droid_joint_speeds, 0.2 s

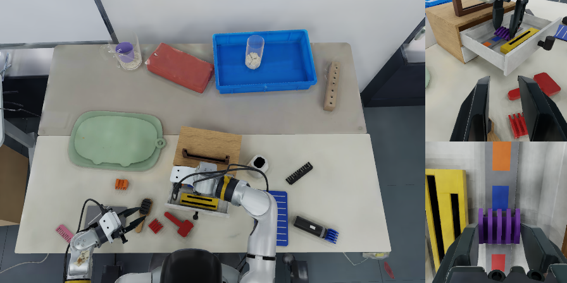R joints -102 -25 88 14 63 66 36, 290 8 72, 2 14 -99, 99 -16 0, 36. L joints 31 51 22 -23 -45 2 -60, 196 173 123, 54 -81 -25, -83 -55 0, 23. Camera 56 -44 1085, 35 1 -94, 1 -100 -1

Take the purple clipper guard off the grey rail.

[0.03, -0.17, 0.00, -0.17, 0.01, -0.01, -0.03, 1.00, 0.00, 0.00, 0.00, 0.00, 0.00, 0.00, 0.00, 0.72]
